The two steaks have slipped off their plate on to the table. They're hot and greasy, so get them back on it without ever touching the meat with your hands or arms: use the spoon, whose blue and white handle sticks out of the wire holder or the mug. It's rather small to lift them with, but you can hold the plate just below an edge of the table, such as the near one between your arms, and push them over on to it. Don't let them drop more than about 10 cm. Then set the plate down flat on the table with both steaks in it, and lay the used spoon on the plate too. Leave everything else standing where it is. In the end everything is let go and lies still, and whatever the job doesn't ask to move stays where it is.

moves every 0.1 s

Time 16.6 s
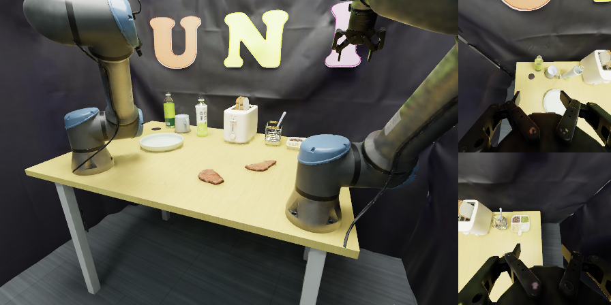C523 R609511474517588544593499464088 L386510560518587546594499466087

R499502503499502501500 L504506497500501501500
R498504506498505502500 L507511493499501502500
R495510514496511505500 L516525484498503505494
R494514519494515507500 L522535478497504507494
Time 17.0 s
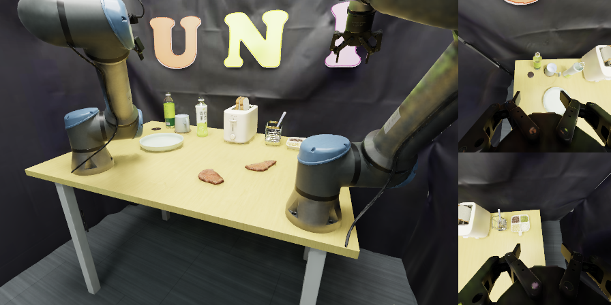C523 R608513477517590539590502456088 L389515557516588544593501464084

R491519526492520509492 L531548471496506510487
R490520529491522510492 L534554468496506511493
R489522532490524511489 L537557465496507512487
R489522532490524512500 L536558465496507511493
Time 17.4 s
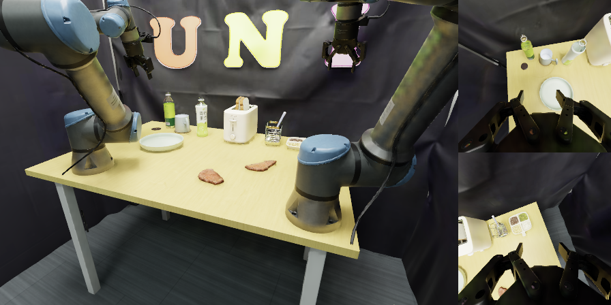C523 R604521487514596524574506433078 L402535545507592539589512456071

R489523532490524512492 L536557465495507511487
R490522531490524511500 L536558466495507511493
R490522531490524511492 L537558465495507512487
R490522531490524511500 L536557466495507512493
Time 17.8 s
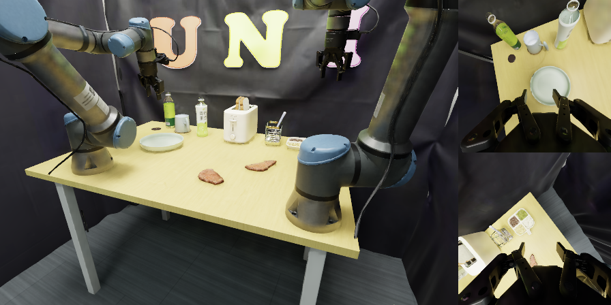C523 R600529498505600508550505413069 L415555533497594533582521447057

R489523532491524511493 L536558465495507512487
R489522532490524511500 L536558465495507511493
R489522532490524511493 L537559465496507511487
R490522532490525512500 L537558465495507511493
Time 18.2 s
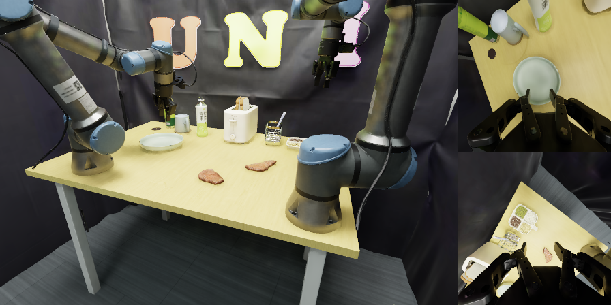C523 R596537510491600496521498402062 L428576520486595528574529439043

R490523532490525511492 L533552469496506511489
R489522532490524511500 L529546472496506510495
R489522532490524511492 L521531482498504507494
R489522532490524511500 L514522487498503504500
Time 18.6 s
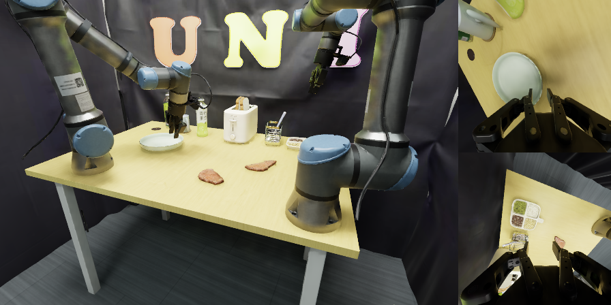C523 R592545521475596489492487401053 L438592511477594525566534433035

R490522532490525511493 L506509495
R489522532490524511500 L503504498
R490522532490524511493
R489522533491524511500
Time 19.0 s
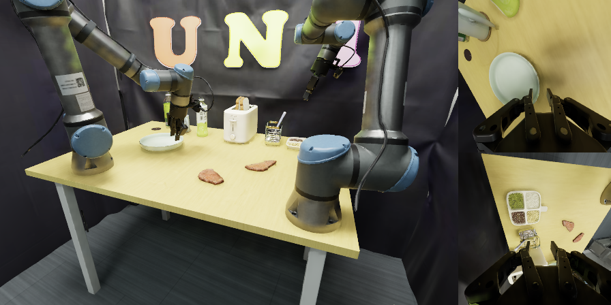C523 R588553533458590487466472411046 L439594510476594524565534432034

R490523534490525511492
R489523533490525512500
R490522534490524512492
R490522533491524511500
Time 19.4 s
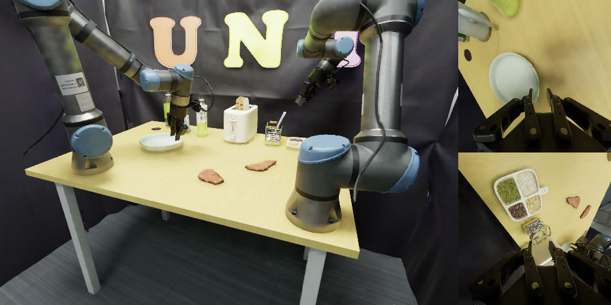C523 R584561545442581492446455429038 L439593510476594524565534432034

R491519531491522510494
R492518527492520509500
R494513518494513507500
R496509513496509504500
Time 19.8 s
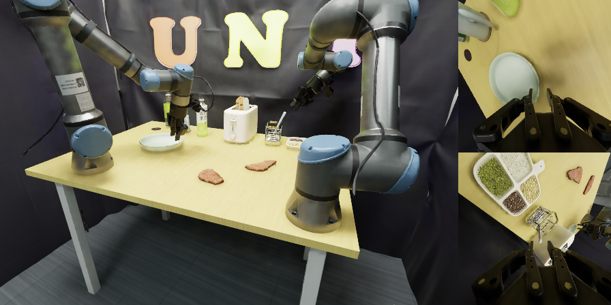C523 R581567553433575499437443447033 L439593510476594524565534432034

R499505505498504502500
R500502504
hold
hold
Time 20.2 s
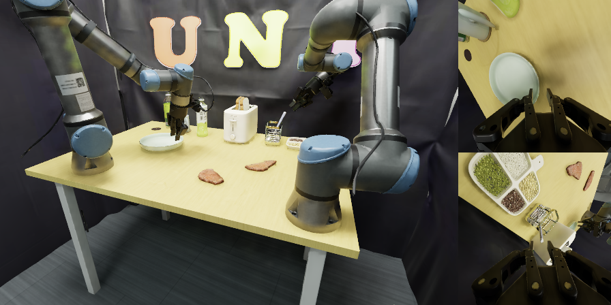C523 R580567555432574500437442449033 L439593510476594524565534432034

hold
R497504499 L499504500
R493506498 L497507501
R485513496 L494516501
R478516496 L491521502
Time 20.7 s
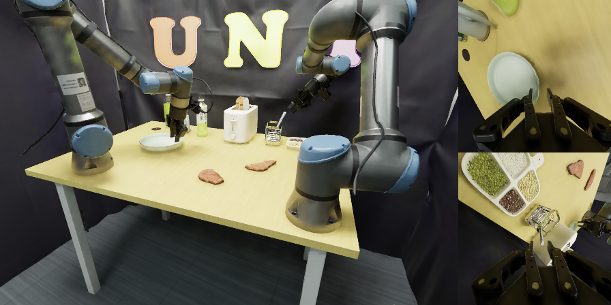C523 R577571554432574500437442449033 L438597511477594524565534432034

R475519496500499501500 L491524503
R476518497 L492522504
R480517499 L494520504
R483518499 L494519504
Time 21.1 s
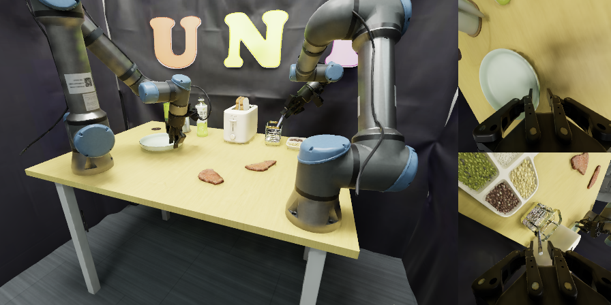C523 R569577553432573499437441449033 L436604512477594524565534432034

R488513500 L495514503
R491509499 L496510502
R495504500499500500467 L498504501500500501466
R497502500499500500467 L498502500500500501466
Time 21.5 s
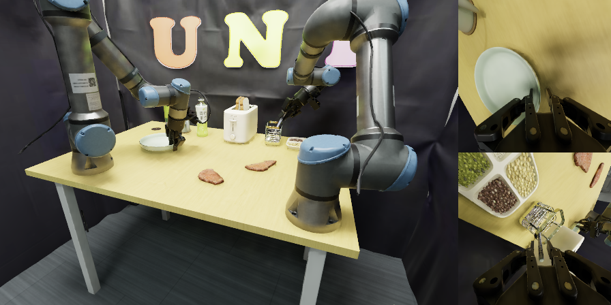C523 R567580553432573499437441449022 L435608513476594524565534432023

R499501500499500500470 L499500500500500500469
R500500500500500500487 L499500500500500500485
R500500500500500500490 L499500500500500500492
R500500500500500500490 L499500500500500500492
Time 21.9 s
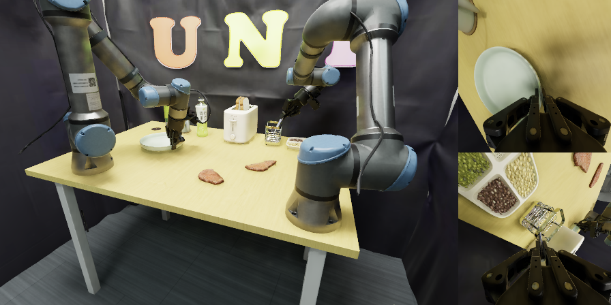C523 R567580553432573499437441449010 L435607513476594525565534432008

R500500500500500500490 L499500500500500500492
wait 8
R501496501 L500498499
R502492502 L500495499
R505481504 L500488498
R508473506 L501483498
R511462508 L502478487500503500492
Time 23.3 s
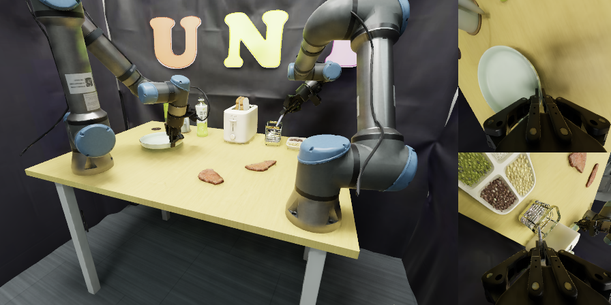C523 R568574554432573498438440449010 L434603512476594524565534432008

R512459509 L502476478500505500492
R513456510 L502478459501509500493
R512457510 L502482448501511499493
R504459502501500497490 L502489431501515500493
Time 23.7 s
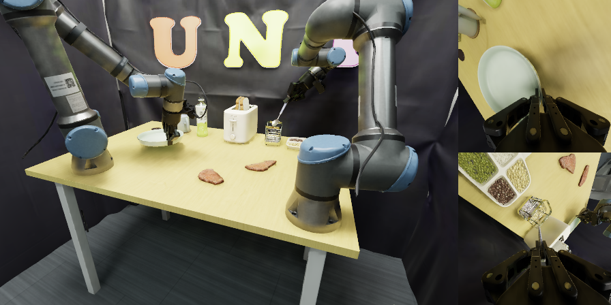C523 R572559558432573498437441449010 L435596497479594527557534425008

R496461495501499494490 L501493424500517500493
R475468478502498486490 L501497417500518500493
R460473467503497481490 L500499418500518500493
R443484450504497477490 L500500419500517500493
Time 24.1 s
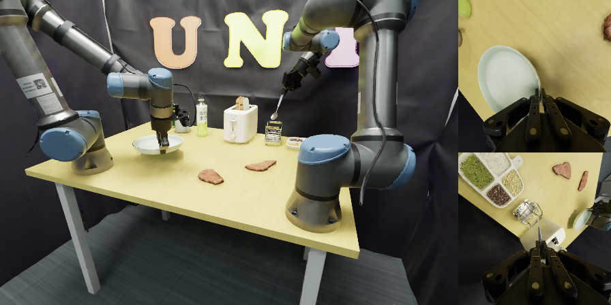C523 R563548549446584499429454446010 L435595467486594531538534414008

R438489445504497477490 L501499420500518500493
R437500440503498480490 L500499421500518500493
R442504441502498483490 L500499421500518500493
R447510441502498488490 L500500422500517500493
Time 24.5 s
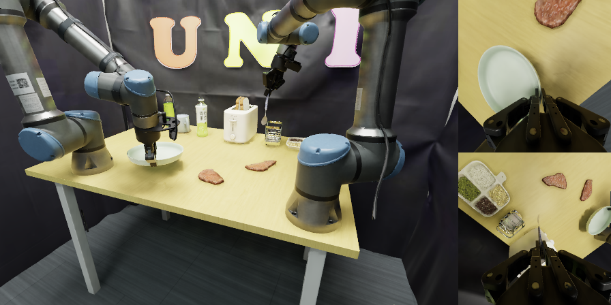C523 R541549528468595500422474443010 L435595439493594533518534408008

R449511442502498490490 L500500423500517499493
R450513442502499491490 L499500423500518500493
R450513442501499491490 L499500424500518500493
R450514442501499491490 L499499424500518500493
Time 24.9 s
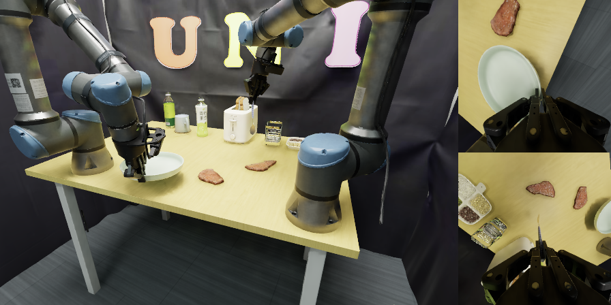C523 R523554507479598502421484441010 L435595411501594534497534406008

R451515442501499491490 L499500426500518500493
R450515442502499490490 L499500427500518500493
R450515442502498491490 L499500427500518500493
R452516443502498491490 L499500428500518500493
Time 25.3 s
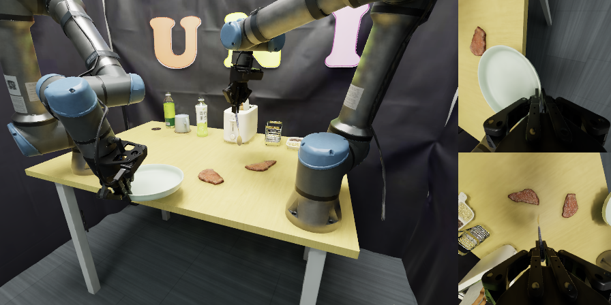C523 R505559486491600503420495440010 L434595384508594533476534409008

R453517444501499491490 L499500429500518500493
R459520452501499491490 L500500432501517500493
R463522458501499492490 L500500434500517499493
R474524471501499493490 L501500444500515499493
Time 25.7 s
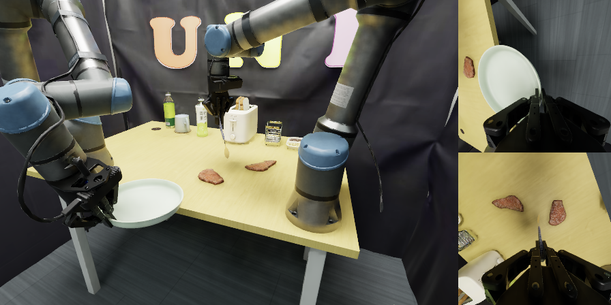C523 R490566469502600505421504439010 L434595360515594530457534416008

R480522478501499494490 L501501453500513500493
R489516489500500496490 L501500469501508500493
R492511492500500497490 L501500478501506500493
R497505497 L500500491
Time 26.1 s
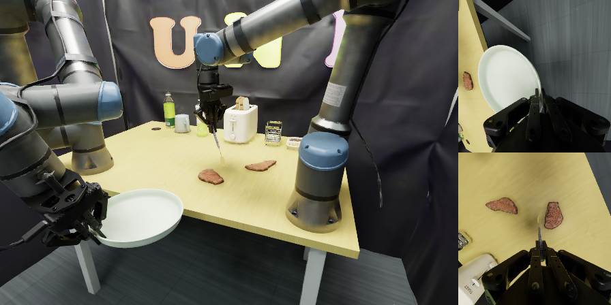C523 R486572465507600505421508439010 L434595349518594529449534421008

R498502498 L501500495
hold
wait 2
R500502500 L501506500
R499504499 L501513500
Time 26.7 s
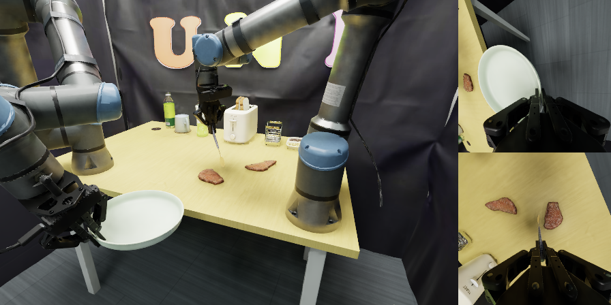C523 R485573464507600505422509439010 L434596348519594529448534422008

R497510496500502500490 L501529500500499499493
R496514494500503500490 L501540501
R493515492 L501554502501498499493
R491512491 L501560502502498499493
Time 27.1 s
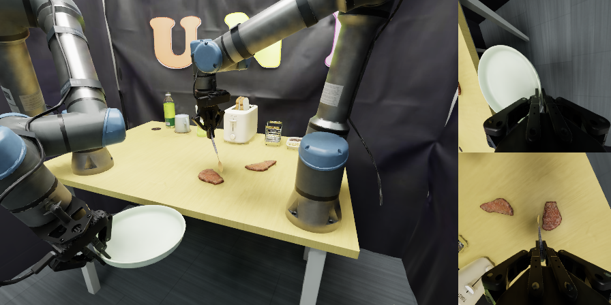C523 R483577462507600505420509441010 L435611349519594530450535421008

R482508488500493500490 L502557504502497499493
R476504485500487500490 L503549505
R467502479500479500490 L505532512
R464500475500477501490 L507521518
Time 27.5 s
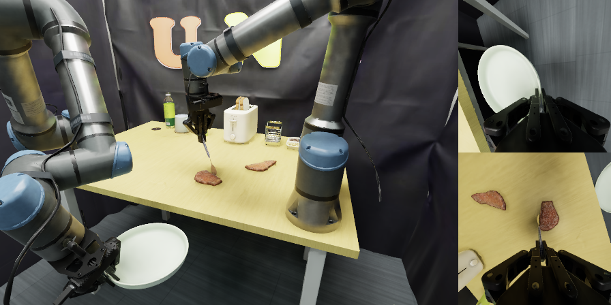C523 R475579456506600506431509428010 L436627351519593531452537420008

R463500469500478501490 L511506529
R466499466500482500490 L514501534
R471499464500490500490 L514497535
R476499466500497500490 L513497531
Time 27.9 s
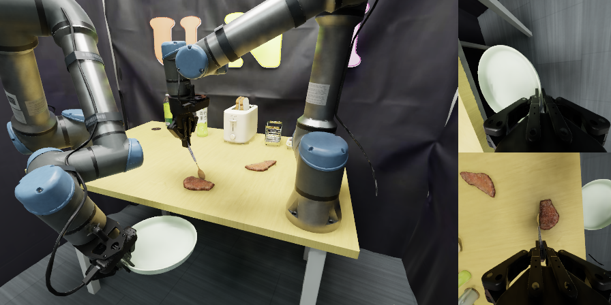C523 R463579444505600507447509416010 L440628363519593531452537421008

R485500475500503500490 L509497522
R489500483500504500490 L507497516
R495500493 L503498506
R497499496 L502499503
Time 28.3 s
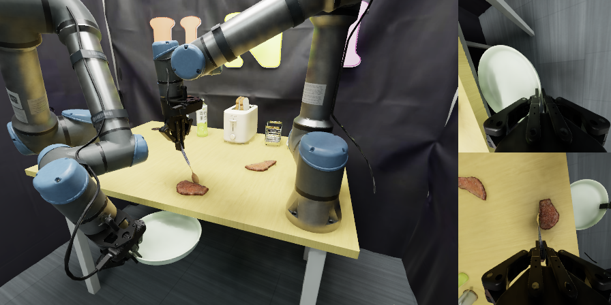C523 R460579438505600507444509418010 L442628368519593531452537421008

hold
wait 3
R498499497 L499499501501502499493
R497499494500501501490 L498499502501504499493
R494499484501502502490 L495499505500509500493
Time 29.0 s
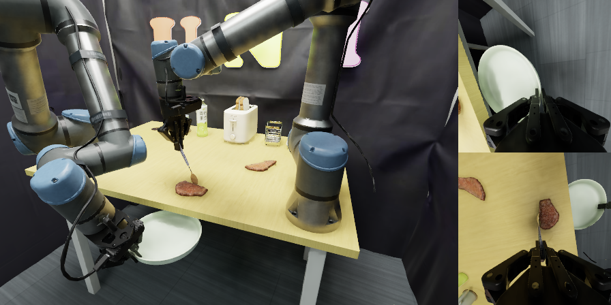C523 R459578437505600507443508418010 L442628369521593532449538423008

R493498477502502503490 L493499507500512500493
R492498469504499505490 L491500510500516500493
R491497467504496506490 L491500511500518500493
R491497462504491507490 L491499511500518500493
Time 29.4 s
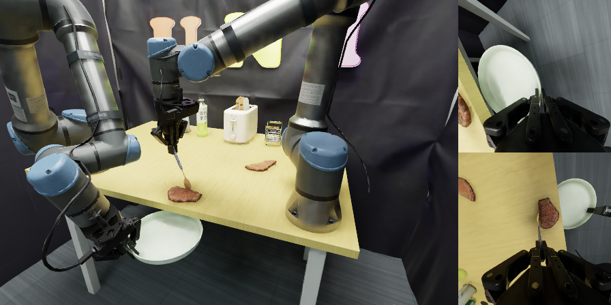C523 R456577426498599511445508417010 L439628372526593527435538434008

R492497461504487506490 L493499510500516500493
R494498460504485506490 L495499508500511500493
R495498462504485506490 L497500506500508500493
R496498464503489507490 L498499502499504500493
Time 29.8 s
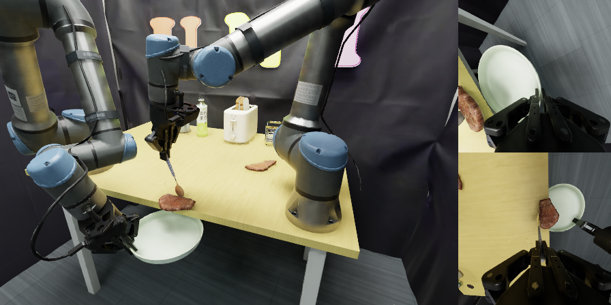C523 R453576412488598515459509409010 L437628375530593523426538444008

R497498467503493507490
R498499476502497505490
R499500484502499503490
R501496497
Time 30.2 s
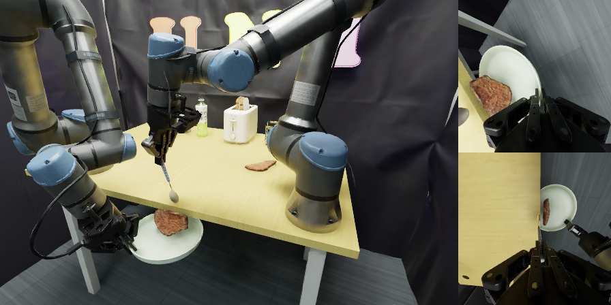C523 R452575403481597517463509408010 L437628375530593522426537444008

R502492504
R509484518499501500490 L500500498
R514478525 L499500496
R527478538499506499490 L497500491
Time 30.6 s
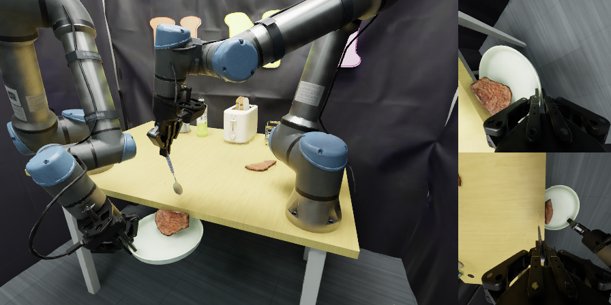C523 R456570409482597516461508408010 L437627374530593522426537444008

R535481544499509498490 L494501487
R549490554497514497490 L493501482
R556497557496516497490 L492501480
R562503559496518497490 L493501481
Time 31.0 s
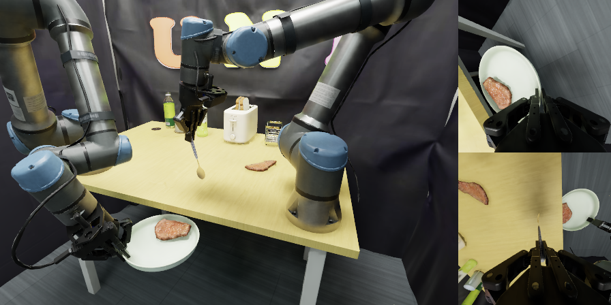C523 R473566428487598516447507416010 L435627368530593522426537444008

R562503558497518497490 L493502483
R563504558497518497490 L495501488
R564504558497518497490 L496501492
R565504558496519496490 L498501497
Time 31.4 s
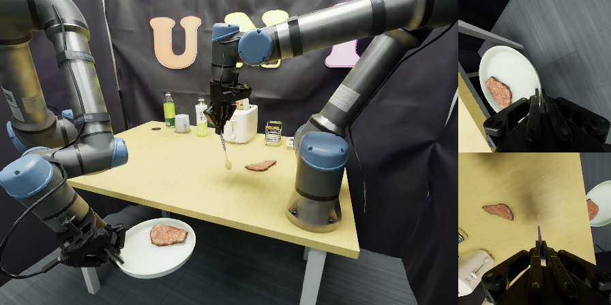C523 R496567449494599514429506430010 L433627364530593522426537444008

R565504557496519496490 L499501499
R565504557496519496490 L500501500
R565503557497518497490
R566503558497518497490
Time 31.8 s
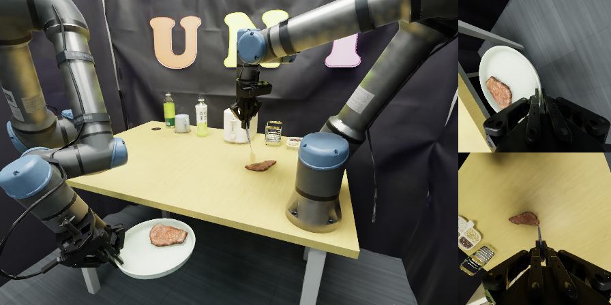C523 R519568470502600510415506448010 L433627364530593522426537444008

R566503557497518497490
R565504555496518497490
R564505553496517497490
R552506543497514498490
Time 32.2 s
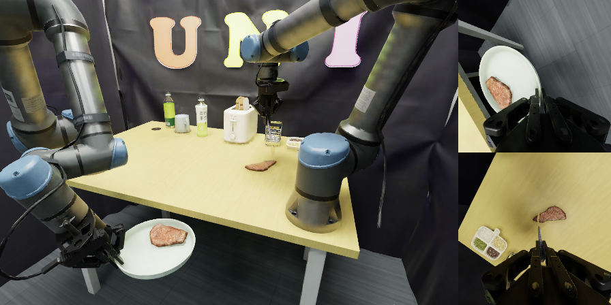C523 R542570489507600504406508467010 L433628364530593522426537444008

R542508534498511498490
R523507519499506499490
R514507511499503499490
R504504503
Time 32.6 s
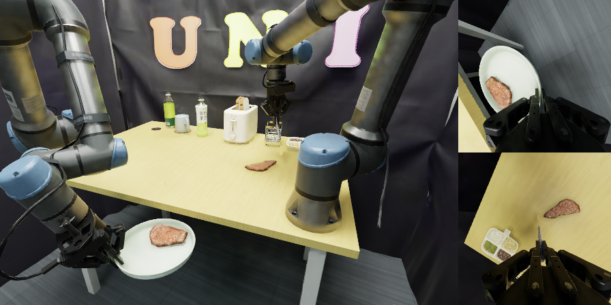C523 R551572496508600502404509474010 L433628364530593522426537444008

R502502502
hold
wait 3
R498500500501497500490 L504500498501499500492
R496500501501494500490 L509500497501497500492
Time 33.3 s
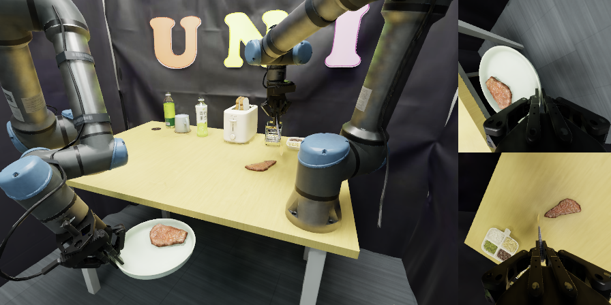C523 R550572497509600502404509473010 L433628363530593523426538444008

R489501500500486500490 L520500493500495500492
R485501500499480500490 L528500492500493500492
R481501499500475500490 L539500489500490500493
R481501498500474500490 L543500488501489500493
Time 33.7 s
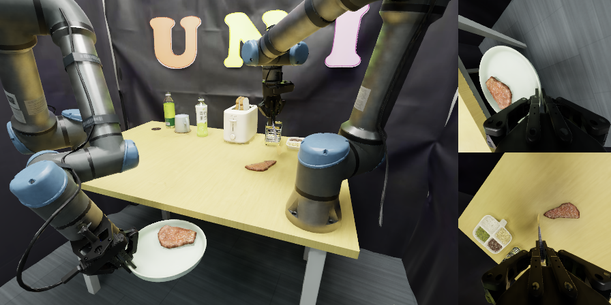C523 R545572497508600504414509450010 L444627360528593526432538437008

R482501496500474500490 L547500487500488500492
R483501496500474500490 L547501487500489500492
R484501495500474500490 L547501488500488500493
R484502494500474500490 L547501487501488500492
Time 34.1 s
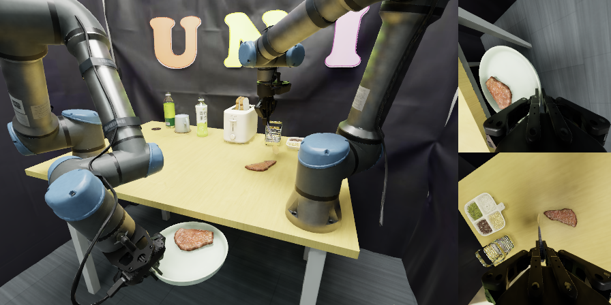C523 R539572496506600507434509425010 L461628355524592530442538428008

R487505492500479500490 L547500488501488500492
R489509492500484500490 L548500488500488500493
R492513491500492500490 L544500490500490500493
R493515490499497500490 L539500491500491500492
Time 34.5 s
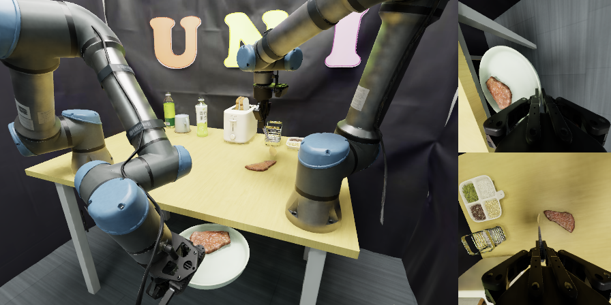C523 R535575493505600508449509415010 L478628351519592533453539421008

R493513486 L527500494501494500493
R492509483500502500490 L519500496500495500493
R490504478500505500490 L508501499
R489502475500507500490 L504501500
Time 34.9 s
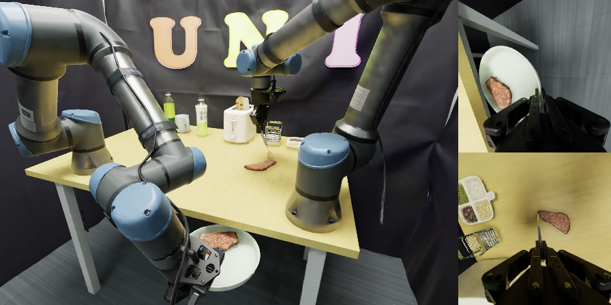C523 R532578487505600507445509417010 L484628349518592535457539419008

R486501470499508500490
R483501467500507500490
R478501464500505500490
R476501464
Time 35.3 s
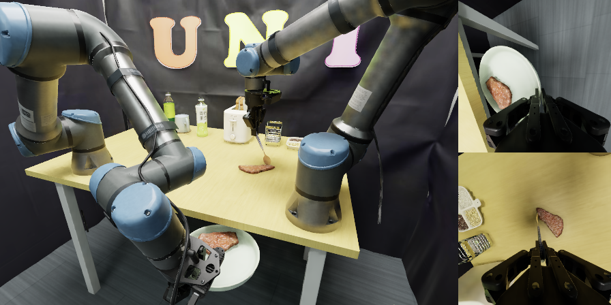C523 R525578476505600507439509421011 L484628349518592534457539418008

R473502463
R472502463499499500490
R471502463499496500490
R471501465499494500490
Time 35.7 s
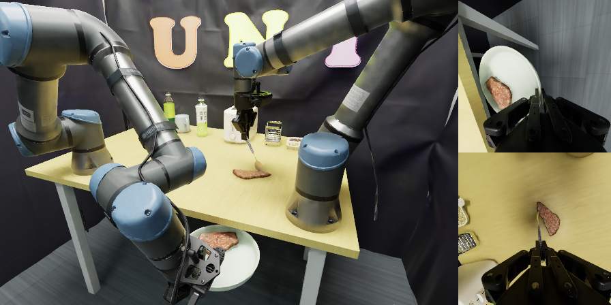C523 R515578463505600507441509420010 L484628350518592534457539418008

R478501473500494500490
R484501480500495500490
R494501491
R498501496
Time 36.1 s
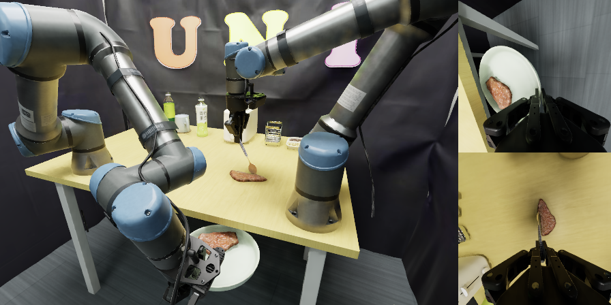C523 R509578457504600507445509417010 L484628350518592534457539418008

hold
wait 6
R496501498 L497500501
R492501496500498500490 L494500502
R482501491500496500490 L490499504
